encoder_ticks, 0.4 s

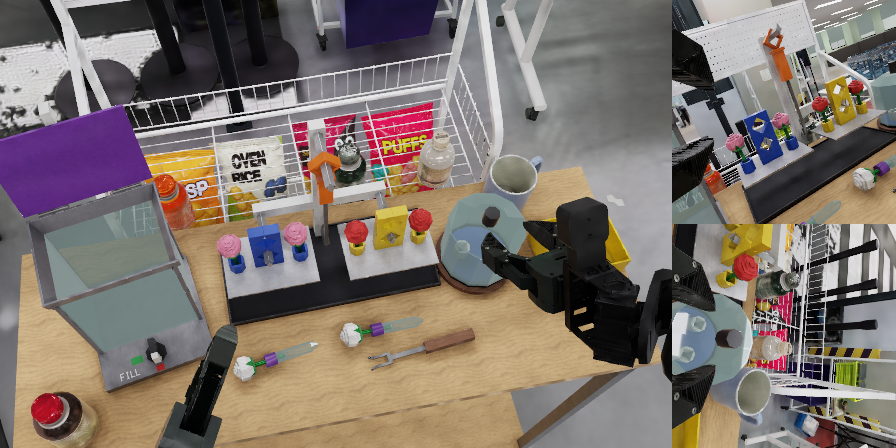R joints -15 -38 0 -123 -80 71 -43, 554 -242 245, 81 13 -57, 15 -99 0, 53. L joints -8 80 -52 -151 -61 44 -20, 446 169 286, 90 -34 -26, -11 41 -91, 47. Camera 152 77 1088, 47 -8 -88, -17 -99 0
1873,1620,2048,652,1137,2853,1559,53,1958,2959,1456,335,1359,2546,1824,47

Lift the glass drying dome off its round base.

1865,1619,2066,666,1162,2838,1578,52,1958,2960,1457,334,1360,2546,1824,48
